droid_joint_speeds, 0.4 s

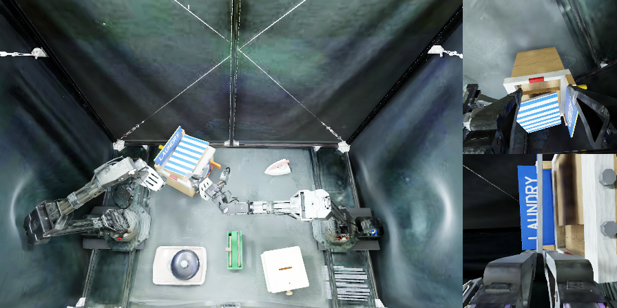R joints -4 31 -10 77 -42 25, 170 177 232, 68 72 -14, -11 -9 -99, 6. L joints 33 -33 23 5 90 157, 141 294 270, 16 -9 -98, 56 83 1, 67. Camera -219 12 1231, 44 -1 -90, 1 -100 1

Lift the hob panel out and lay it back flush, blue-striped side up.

[0.00, 0.00, 0.00, -0.01, 0.00, 0.02, 1.00, 0.00, 0.00, 0.00, 0.00, 0.00, 0.00, 0.00]
